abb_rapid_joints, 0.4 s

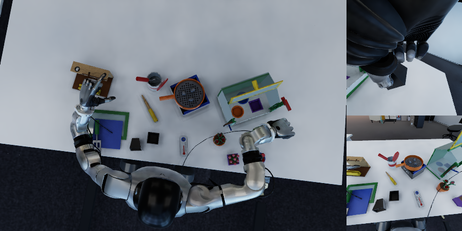R joints -66 -78 80 4 -9 73 38, 309 -386 76, -10 -13 -99, -58 82 -5, 34, tips -13 -73 135, -13 -121 132, 0 -81 80, 14 -82 76, 29 -85 72. L joints -10 40 13 40 6 -60 0, 335 255 152, 61 -77 -18, 57 27 77, 88, tips -18 36 135, -21 148 127, -1 80 80, 14 84 74, 31 84 74. Camera 85 -33 1461, 14 3 -99, 20 -98 0
T_ROB_R: MoveAbsJ [-65.7,-78.1,80.4,3.8,-9.3,72.7,37.9], vmax, fine, tool0;
T_ROB_R: g_MoveTo 34.3;
T_ROB_R: Set_thumb [-12.7,-73.5,134.7];
T_ROB_R: Set_index [-13.2,-120.8,132.2];
T_ROB_R: Set_middle [-0.1,-80.9,80.2];
T_ROB_R: Set_ring [14.2,-82.1,75.8];
T_ROB_R: Set_little [29.0,-84.7,72.4];
T_ROB_L: MoveAbsJ [-10.5,39.6,12.9,40.1,6.3,-59.9,-0.5], vmax, fine, tool0;
T_ROB_L: g_MoveTo 88.0;
T_ROB_L: Set_thumb [-17.6,36.4,134.8];
T_ROB_L: Set_index [-20.9,148.1,126.7];
T_ROB_L: Set_middle [-0.5,80.4,79.5];
T_ROB_L: Set_ring [14.3,83.6,74.1];
T_ROB_L: Set_little [30.7,84.2,74.4];

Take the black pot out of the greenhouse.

T_ROB_R: MoveAbsJ [-70.6,-64.7,105.8,34.7,-25.4,47.2,48.6], vmax, fine, tool0;
T_ROB_R: g_MoveTo 0.0;
T_ROB_R: Set_thumb [-12.8,-73.4,134.7];
T_ROB_R: Set_index [-13.2,-120.7,132.2];
